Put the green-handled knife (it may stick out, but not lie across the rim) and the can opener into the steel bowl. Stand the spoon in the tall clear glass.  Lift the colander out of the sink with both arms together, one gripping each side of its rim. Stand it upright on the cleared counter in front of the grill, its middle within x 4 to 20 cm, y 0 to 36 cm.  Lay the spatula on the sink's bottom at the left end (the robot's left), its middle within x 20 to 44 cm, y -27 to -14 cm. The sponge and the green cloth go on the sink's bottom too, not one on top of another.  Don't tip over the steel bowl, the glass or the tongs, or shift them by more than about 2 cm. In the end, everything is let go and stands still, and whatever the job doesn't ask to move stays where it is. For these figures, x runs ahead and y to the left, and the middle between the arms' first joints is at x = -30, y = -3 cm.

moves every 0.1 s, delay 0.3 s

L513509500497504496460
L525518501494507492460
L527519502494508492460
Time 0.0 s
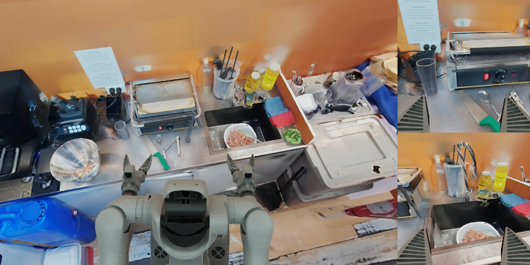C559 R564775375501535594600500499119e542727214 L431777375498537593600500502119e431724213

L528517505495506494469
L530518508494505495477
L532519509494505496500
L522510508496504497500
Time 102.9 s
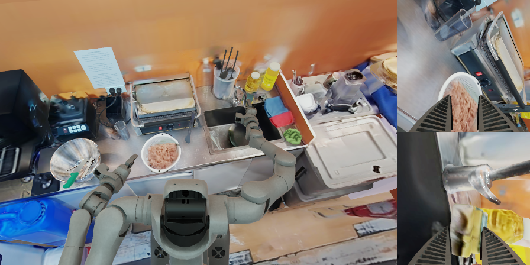C559 R593809486508538592504407538049e603738333 L427772367521557579548423543042e405704216

R505508495
R503506496
R503502498
R503502499
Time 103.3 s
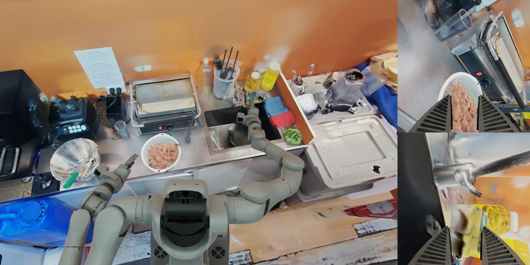C559 R595804483509537592505407537049e607736329 L427772367521557579548423543042e405704216

R504502499
R504502499
R503502499
R503502499
R502502499
R502501499
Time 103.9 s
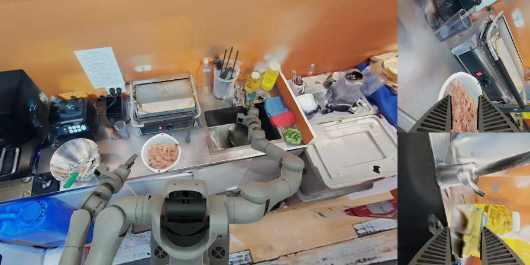C559 R595804483509537592505407537049e607736329 L427772367521557579548423543042e405704216

hold
hold
hold
R495499486499505502500
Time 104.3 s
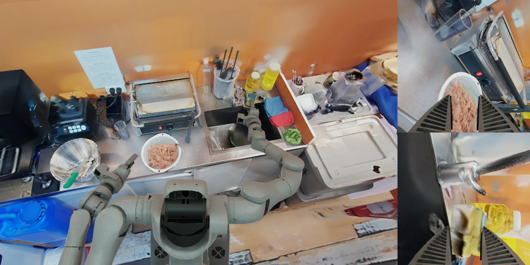C559 R595805483509538592505407537048e607736328 L427772367521557579548423543042e405704216

R489499472498508505500
R484501465498509506500
R492502477499506503500
R488508478497505503500
R486512473495508505500
R480515469494508505500
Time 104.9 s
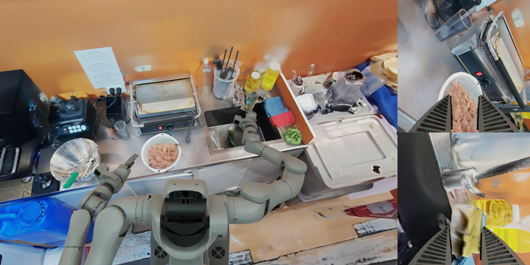C559 R591804473516540590514409538048e608737326 L427772367521557579548423543042e405704216

R485511480495504503500
R484516483494503502500
R483522482492505503500e486514505
R477528479491505504500e482517507
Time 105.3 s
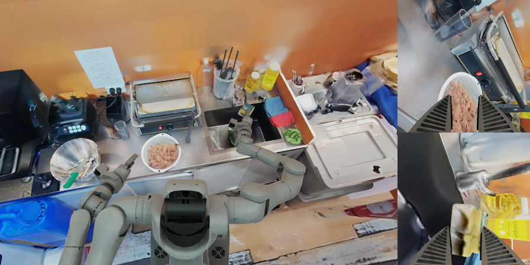C559 R586808463522547586522412542048e606740326 L427772367521557579548423543042e405704216

R483523483493503503500
R485523488493502502500
R485528490492502501500
R481534489490503502500
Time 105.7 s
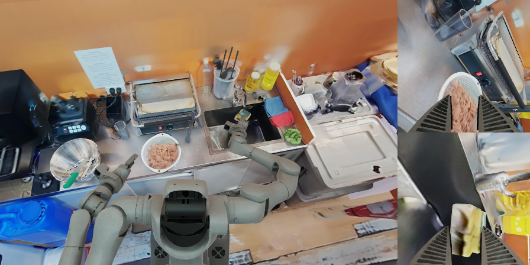C559 R580816457526556579528418549048e601744328 L427772367521557579548423543042e405704216

R486521494493502502500
R492520503497501501500
R497529507498500500500
R495534509497500501505
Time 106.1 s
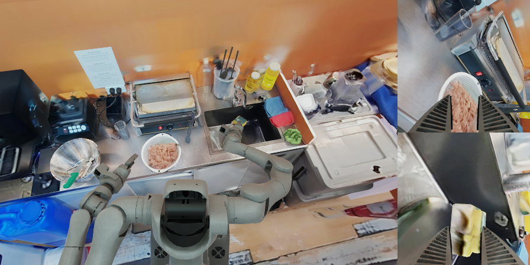C559 R576827453527564571532424557048e595747332 L427772367521557579548423543042e405704216

R495522506
R497515509
R499516510
R499517509
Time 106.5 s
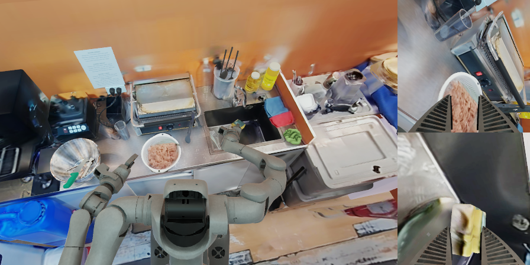C559 R576838455528567568533426559047e590749334 L427772367521557579548423543042e405704216

R498514507
R497511505
R497509503
R497508502
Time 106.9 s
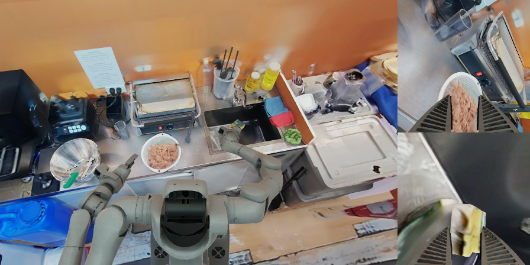C559 R577844459528567569533426559047e587751335 L427772367521557579548423543042e405704216

R497508502
R497507502
R497507502
R497507502
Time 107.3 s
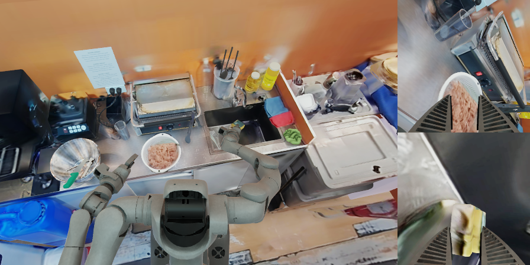C559 R578846460528567569533426559047e584752335 L427772367521557579548423543042e405704216

R497506502
R497504501500499500540
R496502500500499500540
R496502500500499500527
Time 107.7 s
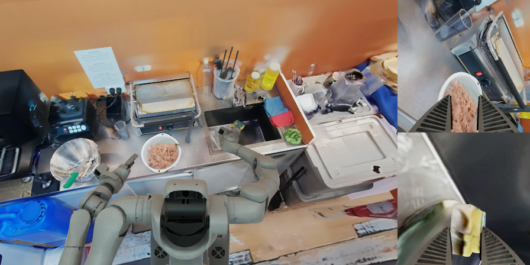C559 R578849461528567569533426559047e583752336 L427772367521557579548423543042e405704216

R497501500500499501507
R497501500
R498501500
R497501499
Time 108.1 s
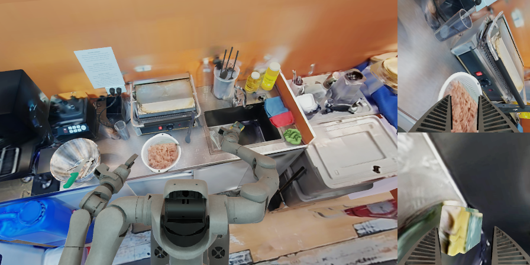C559 R577849461528567569532426559087e583752336 L427772367521557579548423543042e405704216

R498501499
R498501499
hold
hold
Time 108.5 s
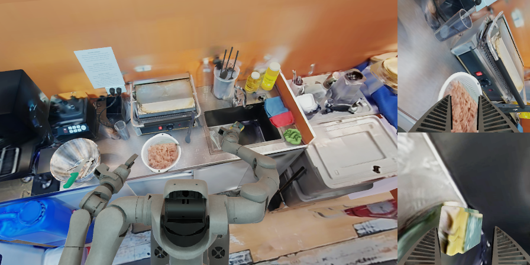C559 R577849461527567569532426559088e583752336 L427772367521557579548423543042e405704216

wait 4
R495481489
R491461478
R498451474499500499500
R503451474498499498500
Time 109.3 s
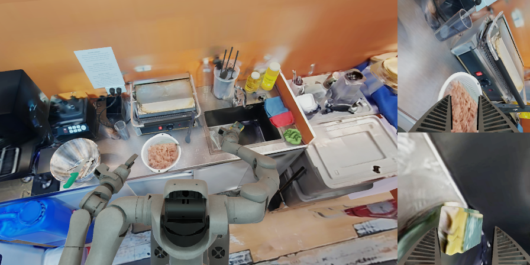C559 R575847459526567569533426559088e586751335 L427772367521557579547423543042e405704216

R521452483494496497531
R536457491489493497532
R546459502490493496518
R541460511494493497500
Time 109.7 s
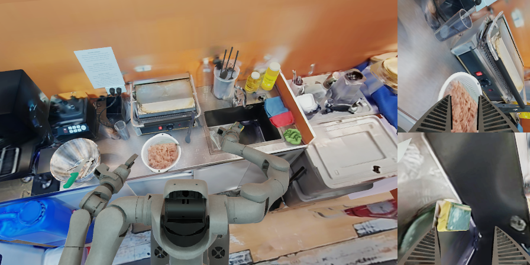C559 R574831447524571566530430565101e598742333 L427772367521557579547423543042e405704216

R536467510494494497500
R523477509497497498500
R523478507496496498500
R529483499492494497500
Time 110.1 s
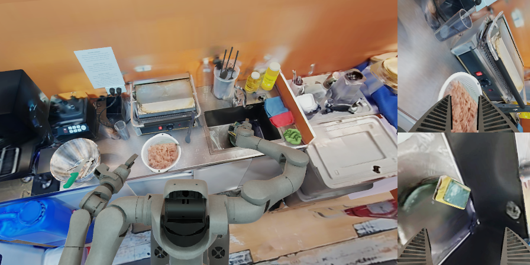C559 R590821445522580556519440578118e610726332 L427772367521557579547423543042e405704216

R536475503492494496500
R536475502492494496500
R536477500492494496500
R536479498492494496500
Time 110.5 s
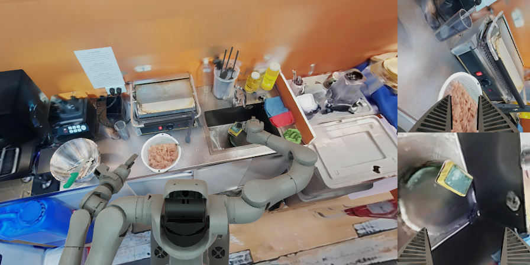C559 R600816444521585549510448585118e615717331 L427772367521557579547423543042e405704216

R536481496492494496500
R536482494492494495500
R537483492491495495500
R523488497495497497500e501499499
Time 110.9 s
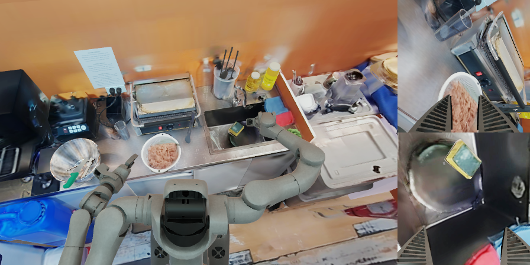C559 R613809441521590539500460592118e617711329 L427772367521557579547423543042e405704216

R522489496496497497500e501500499
R529495486492495495500
R537491485490494494500
R523490494495497497500
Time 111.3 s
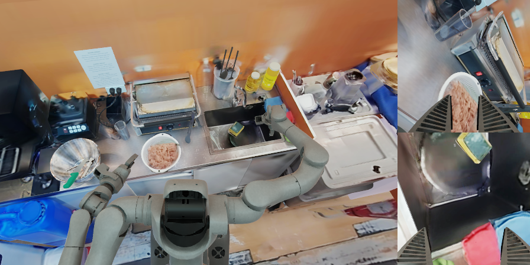C559 R623805439523592532492469595118e618709328 L427772367521557579547423543042e405704216

R521491494495497496500
R528492488492495495500
R531490488492495495500
R521491493495496496500
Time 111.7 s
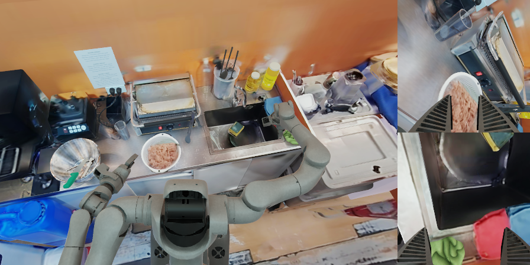C559 R635803433527593523485480597118e618707329 L427772367521557579547423543042e405704216

R517493494496497496500
R517494493496497496500
R516494494496497497500
R513494496497498498500e498491505
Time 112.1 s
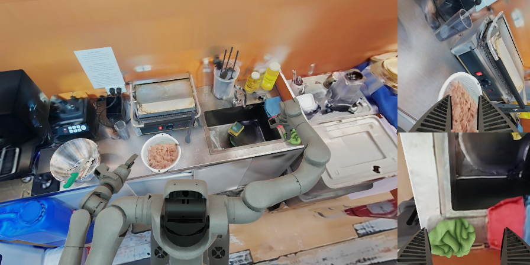C559 R644801428531594516478490597118e618706330 L427772367521557579547423543042e405704216

R511495497497498498500e498490505
R506490504
R505493503500499499500
R505496500499499499500
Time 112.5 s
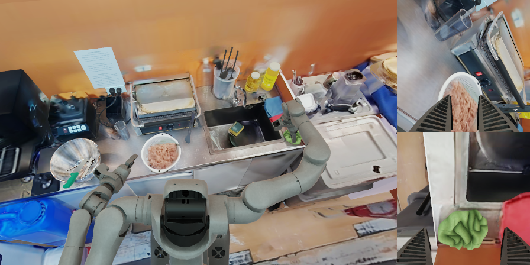C559 R650801424534593511475497597118e617705330 L427772367521557579547423543042e405704216

R506496499499499498500
R506496499498499498500
R506496499
R505497500e499491503
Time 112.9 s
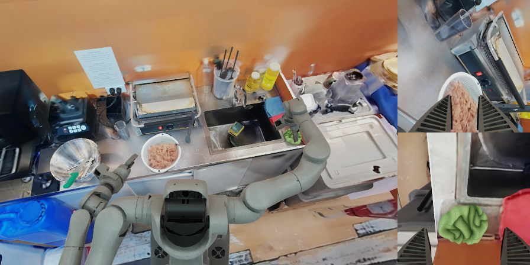C559 R651799424535593511474498596118e617703331 L427772367521557579547423543042e405704216

R502498500e500491502
R499491508
R499494506
R499497503
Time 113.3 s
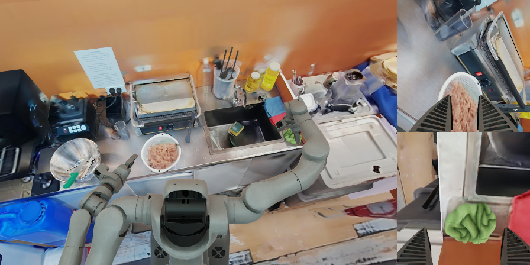C559 R653800422536593509473501596118e617702332 L427772367521557579547423543042e405704216

R499498503
R499498503
R499498503
R500498502
R500498502
R500498502
R500498502
R500498502
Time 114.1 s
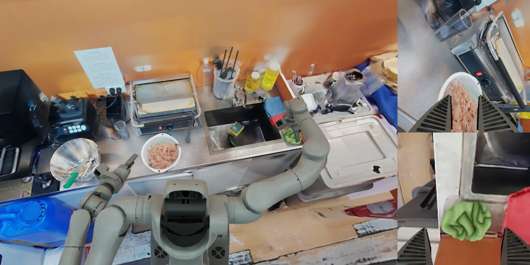C559 R653799424536593510473500596118e617701332 L427772367521557579547423543042e405704216

R501499501
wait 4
R508512503500501500500
R514523506500503500500
R510521502
R505520501
R504520501
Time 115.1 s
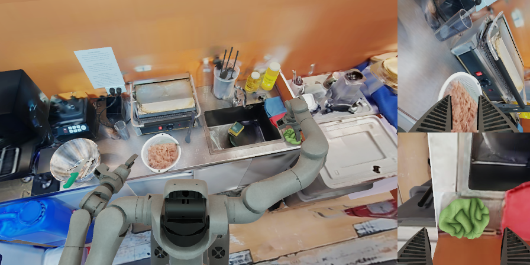C559 R657802425536593510476499597118e615703334 L427772367521557579547423543042e405704216

R504520499
R501515499499500500500
R500512499
R500511500
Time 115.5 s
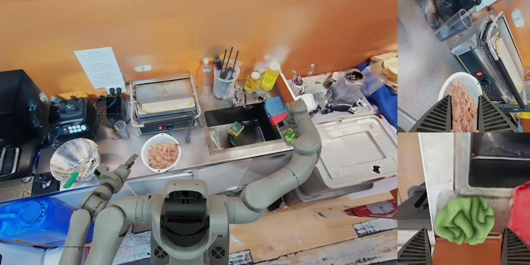C559 R659808426537593509476499597118e613707338 L427772367521557579547423543042e405704216

R499508499499500501495
R498504499499500501495
R498502499499499500495
R498502499499499500495
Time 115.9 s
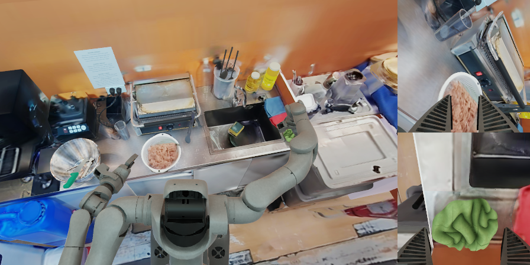C559 R660812426537593509477500597117e611709339 L427772367521557579547423543042e405704216

R498502498499500500495
R499502498499500500495
R499502498500500500495
R499502498500500500495
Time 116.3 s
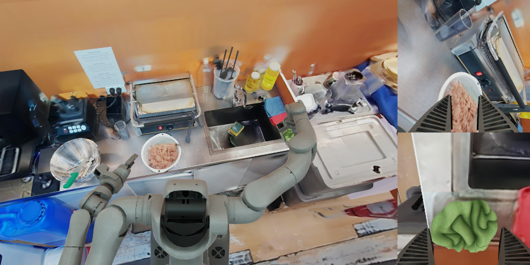C559 R660812427536593509477500597109e611709340 L427772367521557579547423543042e405704216

R500501498500500500495
R501500499500500500495
hold
hold
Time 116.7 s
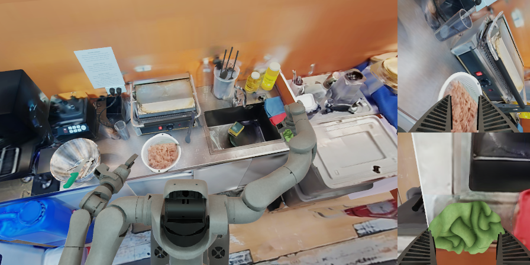C559 R659812426536593509477500597101e611709339 L427772367521557579547423543042e405704216

hold
hold
R501502500500500500495
R501505500500500500495
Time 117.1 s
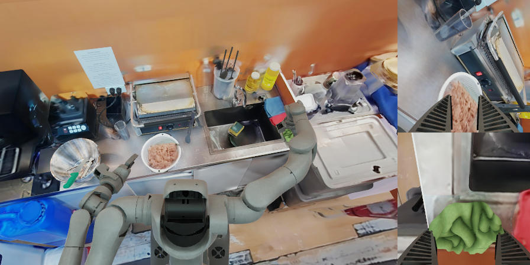C559 R659812426536593509477500597099e611709339 L427772367521557579547423543042e405704216

R500505499499499500495
R498507499499499500495
R497508499499499500495
R497509499499499500495
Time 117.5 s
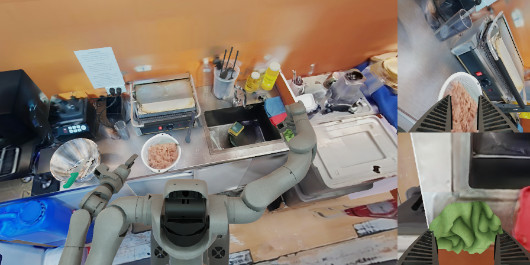C559 R660813427537593509477500597096e611710340 L427772367521557579547423543042e405704216

R496509499500499501509
R496509498
R495508498
R495506498
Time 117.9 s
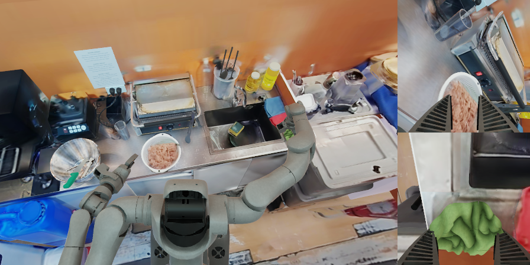C559 R661814427537592509477500597095e610710340 L427772367521557579547423543042e405704216

R496506498
R496506498
R495505497
R495505497
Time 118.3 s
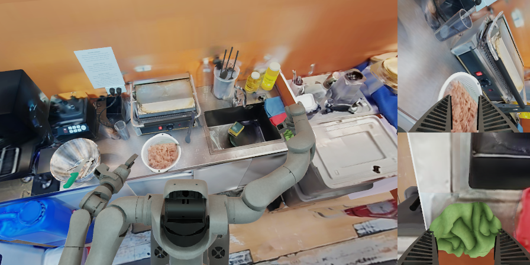C559 R661814427537593509477499597096e610711340 L427772367521557579547423543042e405704216

R495505498499500500509
R496504498
R496504498
R496504497
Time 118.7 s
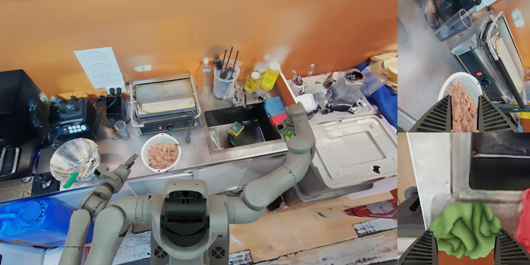C559 R661815427537592509477499597097e610711340 L427772367521557579547423543042e405704216

R496505497
R496504497
R497504497
R497504497
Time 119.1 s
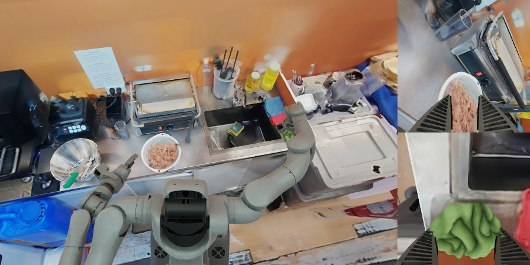C559 R660815427537592509477499597097e610711340 L427772367521557579547423543042e405704216

R498504497
R498504497
R497504497
R497504497
R497504497
R497504497
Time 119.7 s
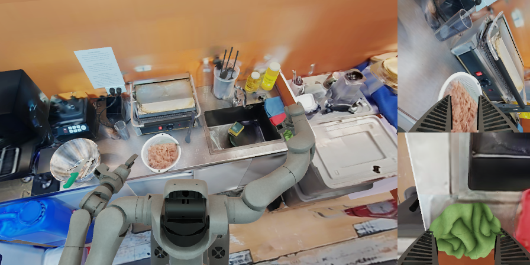C559 R660815427537592509477499597097e610711340 L427772367521557579547423543042e405704216

R497503497499499501504
R497502497
R497501497
R497500497
R498501498
R498501498
R498502498
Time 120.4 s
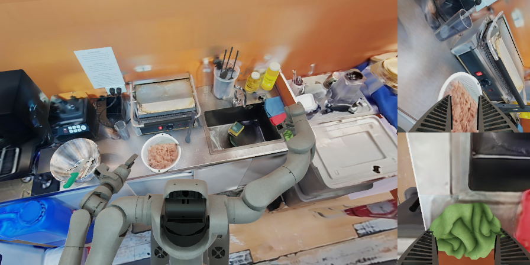C559 R660815427536593510477499597096e610711340 L427772367521557579547423543042e405704216

R498502498
R498502498
R498502498
R498502498
R498502498
R498502498
R498502498
R498502498
R498502498
R498502498
R498502498
R498502498
R498502498499500500514
R498502498499500500508
R498502498
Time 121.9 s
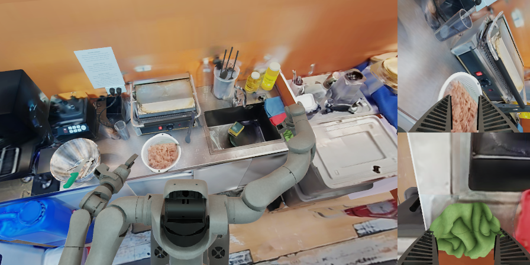C559 R660814427536593509477499597096e610710340 L427772367521557579547423543042e405704216

R499502497
R499502497
R499502498
R501495498
